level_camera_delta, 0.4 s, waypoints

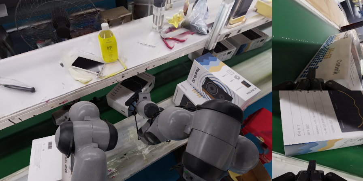R 12 931 595, -16 80 58, 72 -31 62, 0. L -254 1001 699, 62 40 68, 49 -87 6, 1. Camera 1067, 0 79 62, 100 0 0

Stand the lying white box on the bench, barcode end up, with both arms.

R490570516489496471499 L537519549529515494499
